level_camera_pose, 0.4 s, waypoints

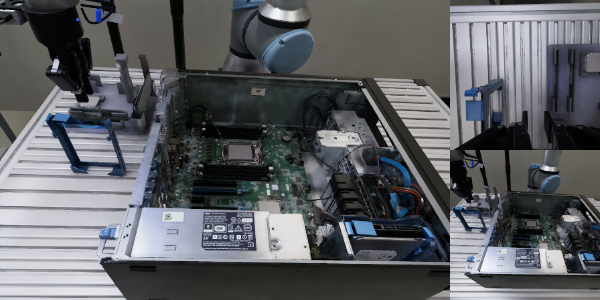R -268 333 469, 0 100 1, 1 -1 100, 25. Camera 482, 4 72 69, 100 -5 0
R433583367500600501501499600025

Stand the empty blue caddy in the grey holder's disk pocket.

R437577364500600501501499600024
